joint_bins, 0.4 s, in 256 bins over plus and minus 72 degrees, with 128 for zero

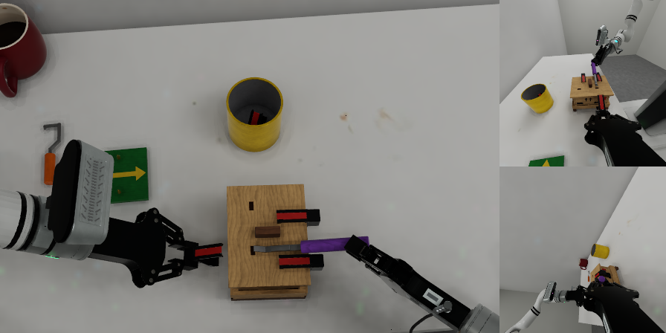R joints -5 100 32 55 13 55 -95, 275 -105 117, 70 70 -17, 2 -27 -96, 14. L joints -32 -102 -68 -39 -103 71 294, 298 93 73, -6 -74 -67, -100 9 -1, 16. Camera 101 35 795, 39 -4 -92, -9 -100 0

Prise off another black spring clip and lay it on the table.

124 120 129 146 128 118 127 1 129 131 126 131 127 132 133 1
